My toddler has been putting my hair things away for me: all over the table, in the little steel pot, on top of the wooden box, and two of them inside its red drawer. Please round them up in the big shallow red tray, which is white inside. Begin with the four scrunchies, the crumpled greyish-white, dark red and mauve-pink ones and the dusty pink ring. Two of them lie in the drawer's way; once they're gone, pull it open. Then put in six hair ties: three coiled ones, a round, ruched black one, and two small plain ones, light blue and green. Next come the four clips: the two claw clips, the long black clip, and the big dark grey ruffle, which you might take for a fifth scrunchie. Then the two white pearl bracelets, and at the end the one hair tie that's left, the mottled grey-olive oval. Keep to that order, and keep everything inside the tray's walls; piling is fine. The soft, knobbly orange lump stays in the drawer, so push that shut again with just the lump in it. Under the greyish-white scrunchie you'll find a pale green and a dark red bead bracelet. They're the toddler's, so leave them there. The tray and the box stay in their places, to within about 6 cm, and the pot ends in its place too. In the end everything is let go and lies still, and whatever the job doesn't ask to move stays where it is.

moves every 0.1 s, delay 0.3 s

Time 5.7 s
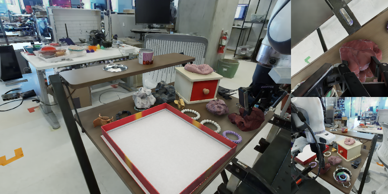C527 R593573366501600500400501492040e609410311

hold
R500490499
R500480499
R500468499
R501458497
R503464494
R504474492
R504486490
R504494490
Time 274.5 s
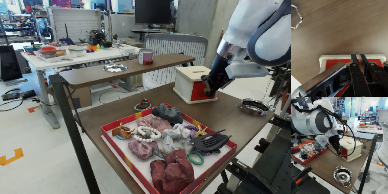C527 R569572400492596526405500470013e609423323

R523405466492489493515
R527399458491488493528
R528401451491488493518
R527406445490487493528
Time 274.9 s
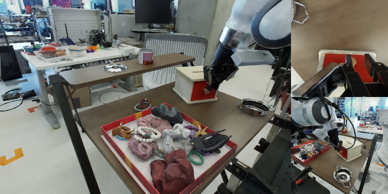C527 R569559397492597521407501462033e616415317

R528411444490487493523
R526418447491488494525
R525424452492489495515
R522438459494492496518
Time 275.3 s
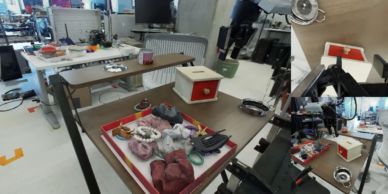C527 R573530389495599511413501450062e623399298

R519449465495493497512
R514469475497496499506
R510485484
R507496490
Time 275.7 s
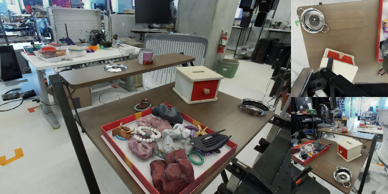C527 R578507379500600502420501440085e622392277

R506502492
R505503492498502501500
R504503493498502501500
R504502494
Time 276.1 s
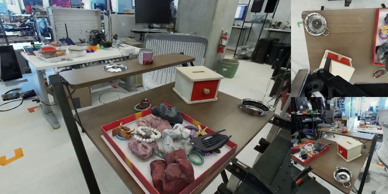C527 R580500375501600502423502437089e621391270

R502501495
R500500496
R499498497
R498498498
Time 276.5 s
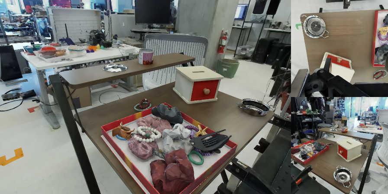C527 R581501374501600500422500438089e621391270

R499498499
hold
hold
hold
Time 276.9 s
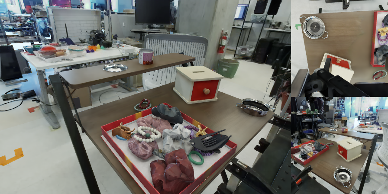C527 R581501373500600500422500438089e621390269

hold
hold
hold
hold
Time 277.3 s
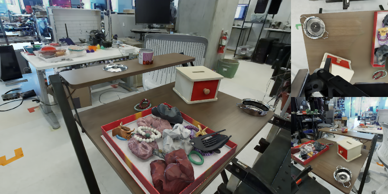C527 R581501373501600500422500438089e621390269

hold
hold
hold
hold
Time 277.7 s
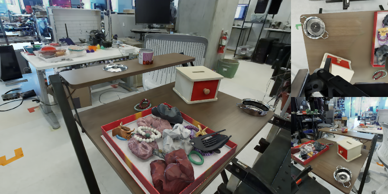C527 R581501373501600500422500438089e621390269

hold
hold
hold
hold
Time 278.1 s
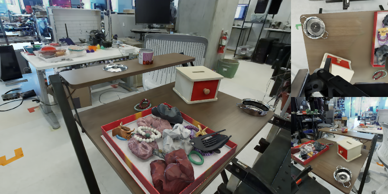C527 R581501373501600500422500438089e621390269

hold
hold
hold
hold
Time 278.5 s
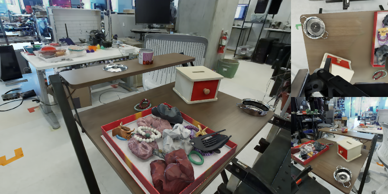C527 R581501373501600500422500438089e621390269

done
